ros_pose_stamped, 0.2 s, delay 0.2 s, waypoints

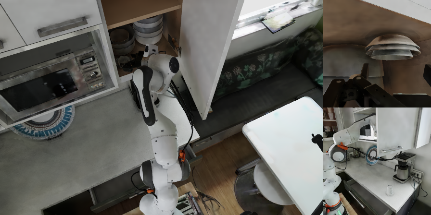R 712 -110 605, 79 44 -44, -49 87 0, 81. Camera -164 77 1529, 48 -22 -85, -41 -91 0
pose: {position: {x: 0.7122, y: -0.1098, z: 0.6053}, orientation: {x: -0.214, y: 0.820, z: 0.134, w: 0.514}}
gripper: {position: 0.0811}

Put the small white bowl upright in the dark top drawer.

pose: {position: {x: 0.7413, y: -0.0987, z: 0.5893}, orientation: {x: -0.210, y: 0.814, z: 0.131, w: 0.525}}
gripper: {position: 0.0808}
